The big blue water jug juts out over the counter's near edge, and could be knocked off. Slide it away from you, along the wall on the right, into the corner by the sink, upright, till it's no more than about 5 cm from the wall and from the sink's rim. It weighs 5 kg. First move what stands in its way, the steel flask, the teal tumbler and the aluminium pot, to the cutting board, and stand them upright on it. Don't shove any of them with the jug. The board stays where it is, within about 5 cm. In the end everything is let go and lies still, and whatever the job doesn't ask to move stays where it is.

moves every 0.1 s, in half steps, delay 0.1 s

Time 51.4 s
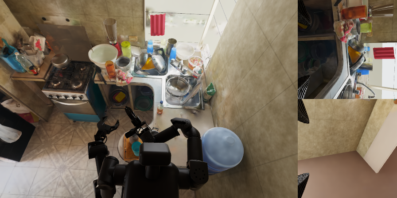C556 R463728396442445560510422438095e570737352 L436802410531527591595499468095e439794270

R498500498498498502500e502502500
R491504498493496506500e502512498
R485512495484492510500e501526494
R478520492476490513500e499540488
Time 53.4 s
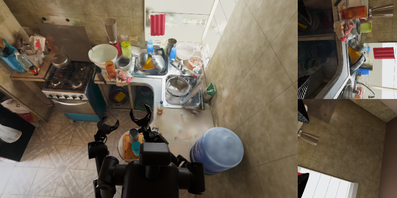C556 R494744408470462587593467517095e570793291 L436802410531527591595499468095e439794270

R660606490486518511500e506506366
R652608474489518504500e507494370
R642604457489516498500e506484376
R630602446489514494500e506476384
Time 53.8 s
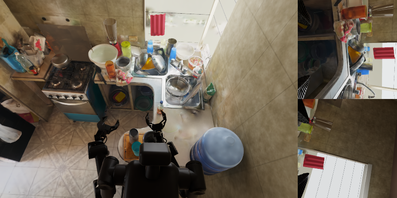C556 R521760405481465592596473509095e571794269 L436802410531527591595499468095e439794270

R616588438490512492500e506470394
R596574434490510490500e505468407
R580562436491508488500e505466419
R563550440494504489500e504468434
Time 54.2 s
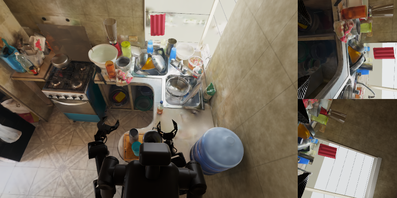C556 R543775393487471595595468503095e572789249 L436802410531527591595499468095e439794270

R549540451494502491500e503472448
R533530464494502491500e502478463
R518518478497500495500e501486477
R504504489e500494490
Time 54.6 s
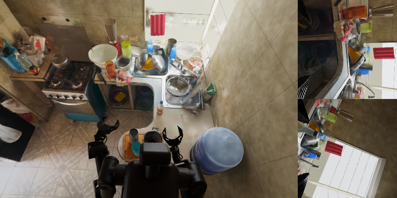C556 R552782384488475596592462502095e572784240 L436802410531527591595499468095e439794270

hold
hold
hold
hold
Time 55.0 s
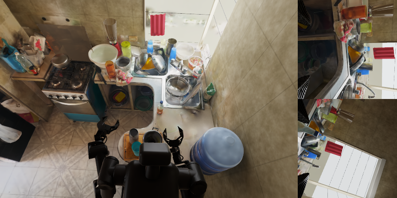C556 R552782384487475596592462502095e572783238 L436802410531527591595499468095e439794270

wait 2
R502506491498502502500e498496492
R508518470496504509500e501484475
R518534439494508518500e503468454
R525552409489512525500e505450436
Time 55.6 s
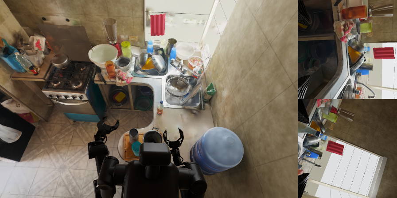C556 R554784380490475596594466501095e572781235 L436802410531527591595499468095e439794270

R540568379482518530500e508430421
R553576354479526535500e510412412
R566580332473532538500e510396414
R577580314469538537500e511382418
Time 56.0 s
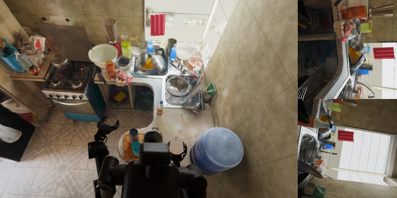C556 R564795355511485598599489487095e574767221 L436802410531527591595499468095e439794270

R584572300466542534500e511374428
R584562292464544530500e512372442
R582546292465546526500e511374457
R572532303466544522500e512386471
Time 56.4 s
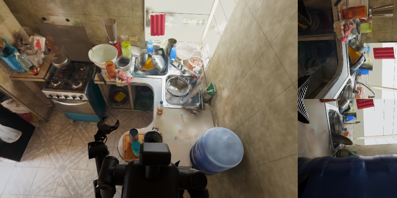C556 R585808311546514588588507453095e576742207 L436802410531527591595499468095e439794270

R559520328468538515500e510402481
R541508366475528509500e508426490
R523502417485516505500e505454495
R509502465492506502500e502480500
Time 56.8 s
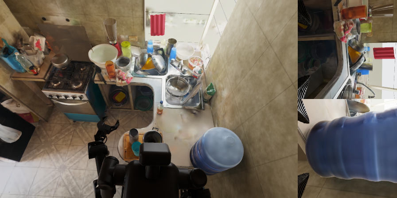C556 R594810285560531573576505435095e577727204 L436802410531527591595499468095e439794270

R502502491
hold
hold
hold
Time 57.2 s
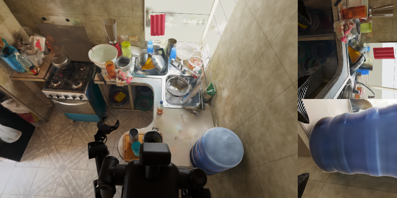C556 R595810283561533572575504434095e577725204 L436802410531527591595499468095e439794270

hold
hold
hold
R520498500500508498460
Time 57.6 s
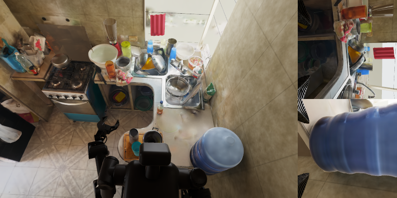C556 R595811282562533572575504434095e578725204 L436802410531527591595499468095e439794270

R541496499499514496460
R562492501499520494460e530506506
R572490501497524495460e541508508
R545492509500514498460
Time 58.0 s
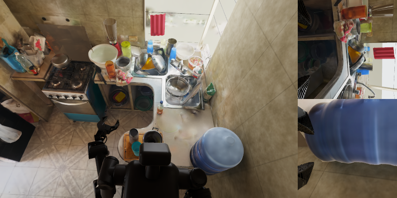C556 R604810281571533563566500425054e579725204 L436802410531527591595499468095e439794270

R546492506499514496460
R564494503497522497463
R561490507499518496477e535510509
R560490512499518496491e541512512
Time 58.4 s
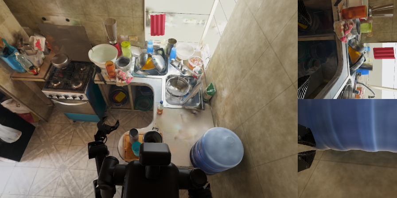C556 R616809281579532552555497417005e583726205 L436802410531527591595499468095e439794270

R565496519498518498500
R558492520500516498500
R553492528502512500500
R557496537505512503500
